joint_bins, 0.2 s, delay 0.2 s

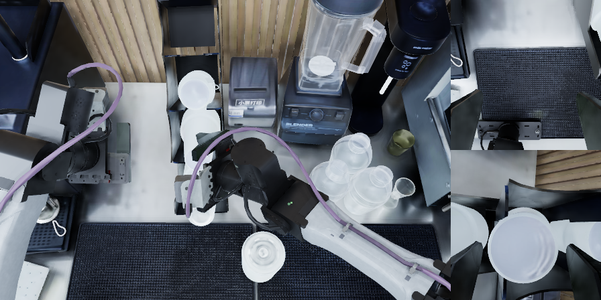R joints 49 93 74 -3 -12 -65, 332 74 250, 44 82 -38, 60 5 80, 80. L joints -15 84 108 -85 -7 -13, 271 250 313, 50 -1 -87, -1 -100 0, 87. Camera -3 4 948, 45 3 -89, 3 -100 -2

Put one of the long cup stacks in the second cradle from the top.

129 132 131 129 129 128 233 128 128 128 128 128 128 255
